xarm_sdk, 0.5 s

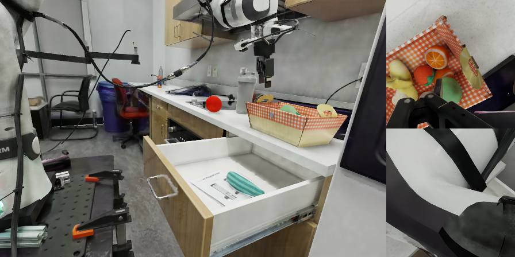R 763 134 367, 24 2 -97, 43 89 13, 88. Camera 213 -466 396, 38 88 -28, 93 -38 6
arm.set_servo_cartesian([763.0, 134.4, 366.6, 172.5, 11.6, 152.5])
arm.set_gripper_position(843)

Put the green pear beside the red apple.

arm.set_servo_cartesian([790.1, 84.7, 360.3, 173.4, 10.8, 152.6])
arm.set_gripper_position(846)
